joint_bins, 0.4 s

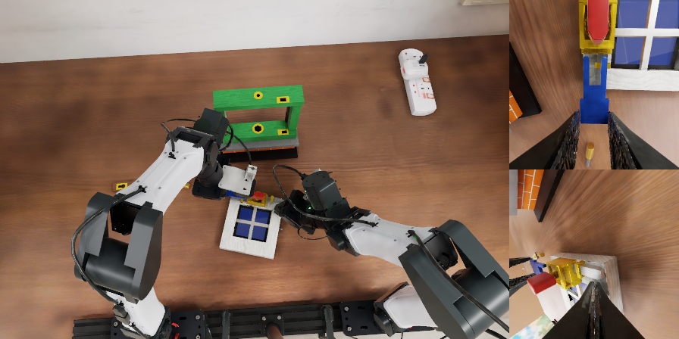R joints 29 90 26 13 -19 66, 258 -36 34, 35 58 -74, -36 -65 -67, 0. L joints -22 109 72 -52 8 84, 309 103 61, -3 -16 -99, -97 26 -2, 29. Camera 27 34 909, 36 -2 -93, -6 -100 -1

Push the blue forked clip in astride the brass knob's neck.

128 128 128 128 128 128 0 126 131 128 130 129 127 73
